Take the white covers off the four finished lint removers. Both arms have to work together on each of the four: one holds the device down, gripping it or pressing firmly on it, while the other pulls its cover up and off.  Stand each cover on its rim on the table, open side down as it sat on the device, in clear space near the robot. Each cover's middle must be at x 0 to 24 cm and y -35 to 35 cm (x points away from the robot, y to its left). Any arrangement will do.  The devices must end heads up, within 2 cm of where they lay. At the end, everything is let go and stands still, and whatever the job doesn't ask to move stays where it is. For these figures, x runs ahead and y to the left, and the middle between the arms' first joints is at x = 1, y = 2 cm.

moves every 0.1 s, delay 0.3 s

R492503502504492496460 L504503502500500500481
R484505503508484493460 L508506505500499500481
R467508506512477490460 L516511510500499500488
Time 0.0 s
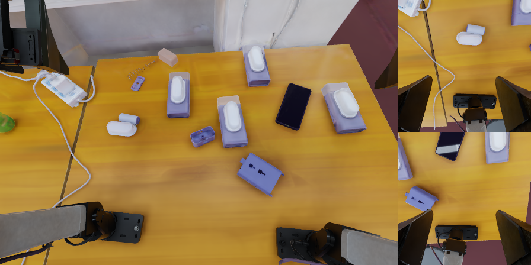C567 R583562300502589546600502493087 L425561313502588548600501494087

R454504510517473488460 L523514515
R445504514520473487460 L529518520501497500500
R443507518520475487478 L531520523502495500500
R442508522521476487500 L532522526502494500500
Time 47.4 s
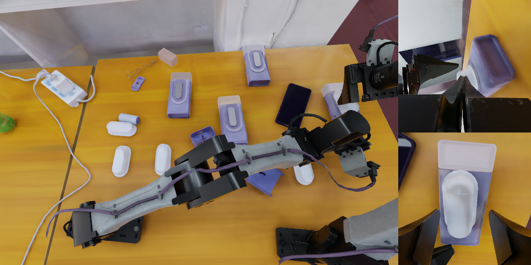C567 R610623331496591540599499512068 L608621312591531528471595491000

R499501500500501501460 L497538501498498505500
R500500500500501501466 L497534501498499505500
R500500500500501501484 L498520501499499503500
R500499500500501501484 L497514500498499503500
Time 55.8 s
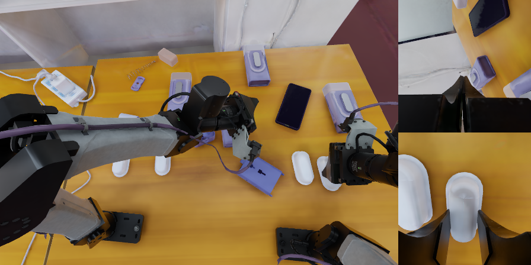C567 R588634279496592539600502503035 L535605319589536528466593487000

R503499503
R502499501 L499502500
L499502500
L499502500
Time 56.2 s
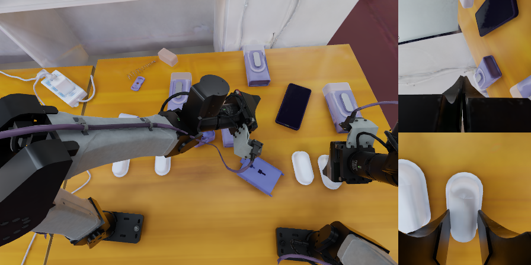C567 R589634280498592540600501502035 L535603319590534529468594489000

L499502500
L499502500
L499502499
L500502499
L500502499
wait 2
R500498500500500500530
R500497500500500500530
R500489500500500500523
R500482500
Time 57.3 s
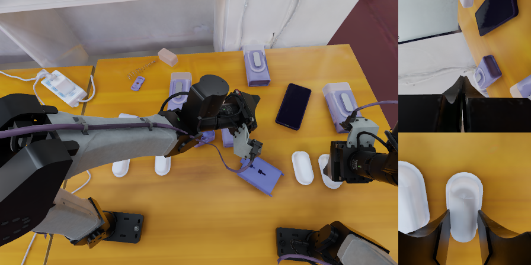C567 R589634280499592540600501502041 L535603320590534529468594489000

R500465500
R500451501
R499447500
R497451495
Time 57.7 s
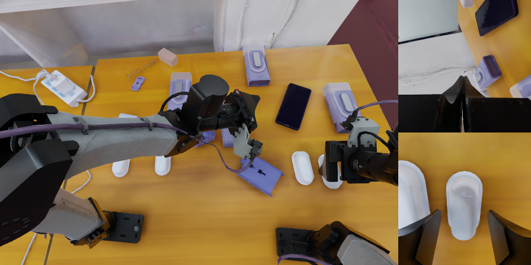C567 R589631280499592540600500502064 L535603320590534529468594489000

R495464490495500502500
R494473488495500502500
R494484489495500502500
R495489491497500501500
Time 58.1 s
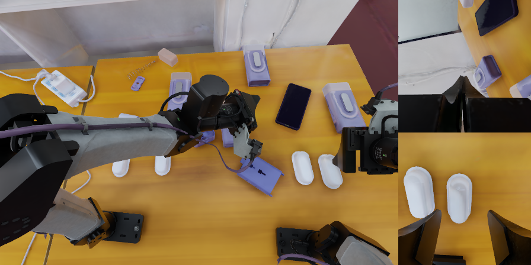C567 R591616283501590544600498502064 L535603320590534529468594489000

R497492494
R498491497
R499491498
R499491498
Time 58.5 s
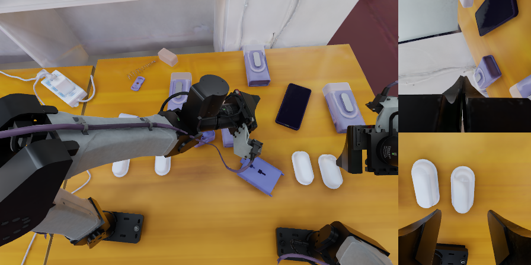C567 R590614281499591541600500502064 L535603320590534529468594489000

R499492499
R499495500
hold
hold
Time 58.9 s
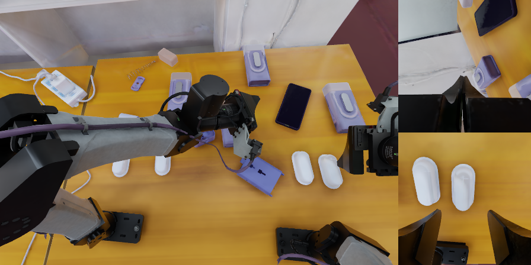C567 R590612280500591541600500502064 L535603320590534529468594488000

hold
hold
hold
hold
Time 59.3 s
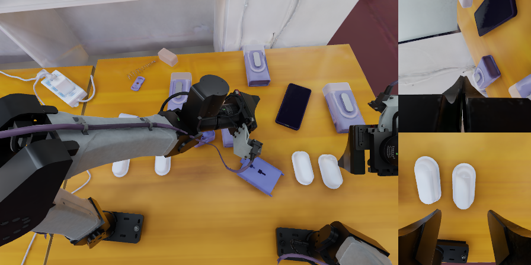C567 R589611280499591540600500502064 L535603320590534529468594488000

hold
hold
hold
hold
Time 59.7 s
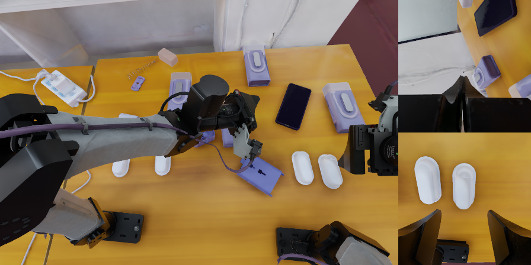C567 R589611280499591541600500502064 L535603320590534529468594488000

hold
hold
hold
hold
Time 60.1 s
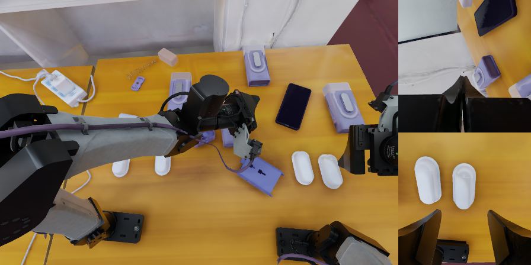C567 R589611280499591541600500502064 L535603320590534529468594488000

hold
hold
hold
hold
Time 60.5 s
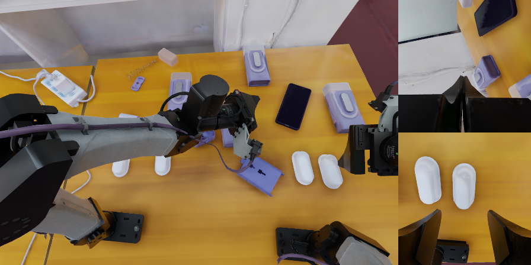C567 R589611280499591541600500502064 L535603320590534529468594488000

done
